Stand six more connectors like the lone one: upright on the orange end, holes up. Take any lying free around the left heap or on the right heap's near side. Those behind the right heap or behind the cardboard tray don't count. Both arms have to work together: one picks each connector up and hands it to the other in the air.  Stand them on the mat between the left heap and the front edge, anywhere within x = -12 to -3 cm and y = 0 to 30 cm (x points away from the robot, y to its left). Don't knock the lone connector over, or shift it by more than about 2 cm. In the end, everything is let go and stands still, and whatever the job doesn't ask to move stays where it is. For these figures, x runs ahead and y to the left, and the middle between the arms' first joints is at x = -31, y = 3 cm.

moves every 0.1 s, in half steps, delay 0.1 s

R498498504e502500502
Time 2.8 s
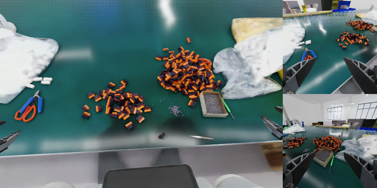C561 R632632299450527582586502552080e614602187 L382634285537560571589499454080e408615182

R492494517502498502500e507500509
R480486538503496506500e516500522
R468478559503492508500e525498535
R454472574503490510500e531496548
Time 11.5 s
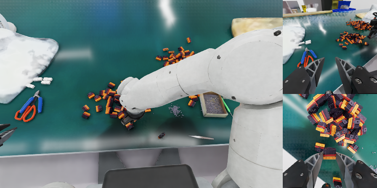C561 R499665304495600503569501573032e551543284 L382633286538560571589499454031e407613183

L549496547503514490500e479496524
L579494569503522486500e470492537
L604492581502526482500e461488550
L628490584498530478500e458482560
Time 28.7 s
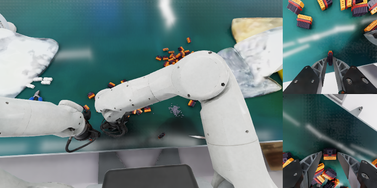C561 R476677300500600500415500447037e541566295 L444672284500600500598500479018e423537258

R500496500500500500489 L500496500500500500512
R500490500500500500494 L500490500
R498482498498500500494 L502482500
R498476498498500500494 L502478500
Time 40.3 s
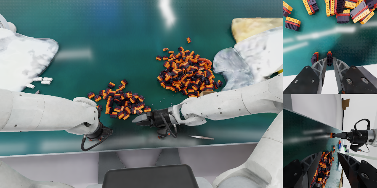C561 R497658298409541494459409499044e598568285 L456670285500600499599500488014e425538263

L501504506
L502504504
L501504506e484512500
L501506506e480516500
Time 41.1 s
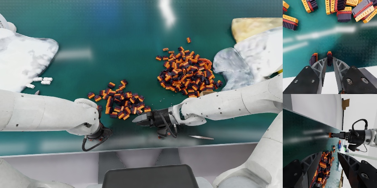C561 R497658298409541494459409499044e598568285 L456672285499600499599500488014e423541264

L501500506
L501500506
L501500506
L501500506
L501500506
L501500506
L501500506
L501500506
L501500506
L501500506
L501500506
L501500506502500498518
L501498506502500498518
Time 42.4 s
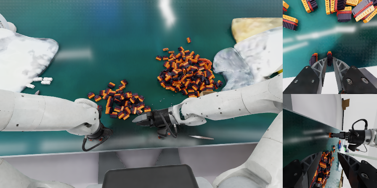C561 R497658298409541494459409499044e598568285 L457673285500600499599500488018e423541264

L502492504502500500512
L500486500
L500478500e486494478
L500474500e483492474
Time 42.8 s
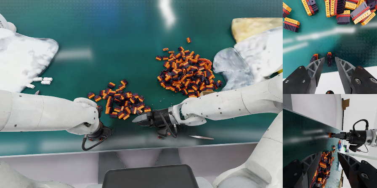C561 R497658298409541494459409499044e598568285 L456670286499600500599501488030e422540262

L504472502500504498500
L502472502500510498500
L501472506500518498500
L501474508502522500500
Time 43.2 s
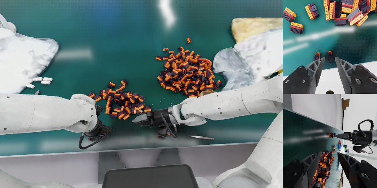C561 R497658298409541494459409499044e598568285 L456665286500600499598500481030e420539258

L499476510502518500500
L501476510500514500500
L501484508500508500500
L501492506
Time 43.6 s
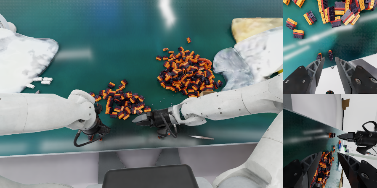C561 R497658298409541494459409499044e598568285 L456661288499600499596500471030e420537255

hold
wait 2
L499500508502500498500e500500498
L497504526508504499500e508498505
L492508554512508499500e520494516
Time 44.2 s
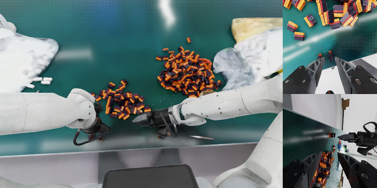C561 R497658298409541494459409499044e598568285 L456661290500600502595500470030e421537256

L488512573516514500500e536492526
L483516589518520500500e545492533
L482516593518528500500e552494538
L484514593516538500500e558496540
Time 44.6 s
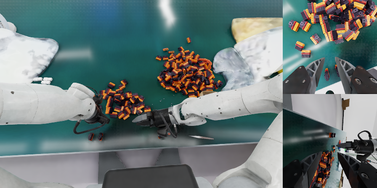C561 R497658298409541494459409499044e598568285 L455664307504599515589503455030e429535261

L485512583512546503500e564500543
L485512569507552507500e566504543
L487512551499556508500e566508541
L483512532491556511500e565512537
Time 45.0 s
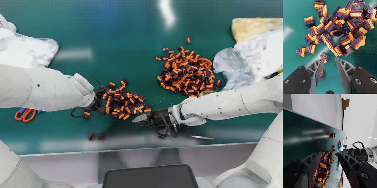C561 R497658298409541494459409499044e598568285 L454666321509598517566507425030e441536269

L478510518486554515500e563514533
L475506505484550514500e555514528
L474504499482542514500e546514521
L474502497487530513500e535512516
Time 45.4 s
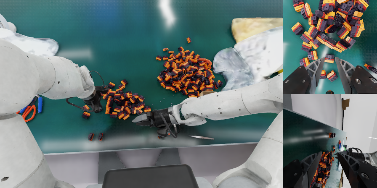C561 R497658298409541494459409499044e598568285 L450667323504600504534502406030e451538274

L482500498491518509500e521508510
L490500497496506504500e508504505
hold
hold
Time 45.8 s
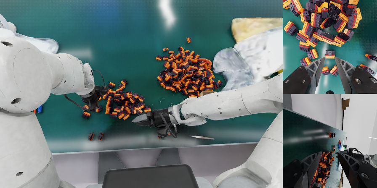C561 R497658298409541494459409499044e598568285 L448667323500600500527500404030e455539276

hold
hold
L500506500500500500514
L500510500500500500514
L500512502500500500508
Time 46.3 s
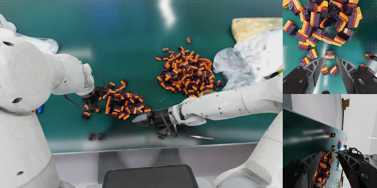C561 R497658298409541494459409499044e598568285 L448668322500600500527500404043e455539276

L502512502
L502512502
L502512500
L502512502
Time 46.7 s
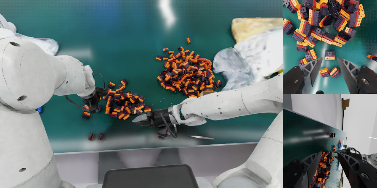C561 R497658298409541494459409499044e598568285 L448670322500600500527500404043e455541278

L502512502
L502508502
L502506500
L504506502
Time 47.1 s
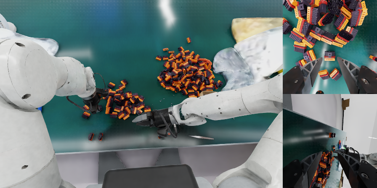C561 R497658298409541494459409499044e598568285 L448672322500600499527500404043e455542279

L504508500
L504508502
L502508502
L502506502
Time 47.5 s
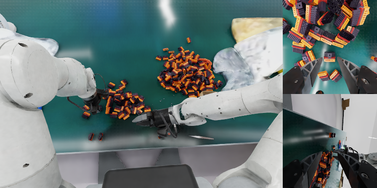C561 R497658298409541494459409499044e598568285 L448673322500600499527499404043e455543279

L504506500
L504506502
L504506500
L502506502
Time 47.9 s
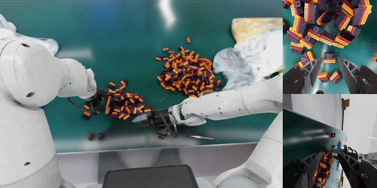C561 R497658298409541494459409499044e598568285 L448674322500600499527500404043e455544280

L502506500
L502506502
L504506502
L504506502
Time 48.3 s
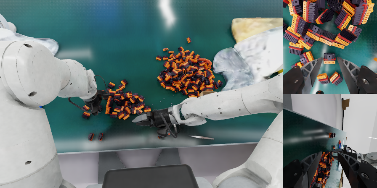C561 R497658298409541494459409499044e598568285 L448676322500600499527499404043e455544280

L504504500
hold
hold
hold
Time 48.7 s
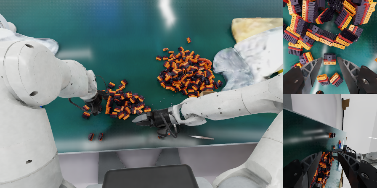C561 R497658298409541494459409499044e598568285 L448676322500600500527500404043e455545281

L502500500500500500481
L500500500500500500481
L500494500500500500489
L500490500500500500493
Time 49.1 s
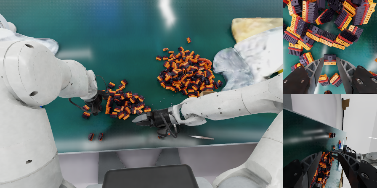C561 R497658298409541494459409499044e598568285 L448676323500600500527500404032e455544280

L500480500500500500493
L500472500500500500493
L500468500500502500490
L500470500502502498490
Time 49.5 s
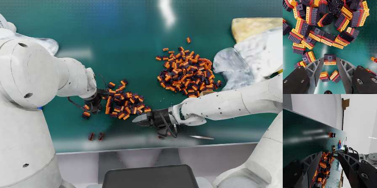C561 R497658298409541494459409499044e598568285 L448671323501600500527500404032e454542278

L500472498504508484490
L502474498505514472490
L498474496505514468490
L503476494505516468490
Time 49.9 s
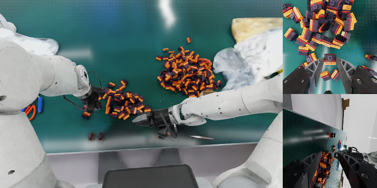C561 R497658298409541494459409499044e598568285 L450666323517598502518499402032e447539275

L503476494505514472490
L502478496502510476490
L500486500501504488490
L494494501
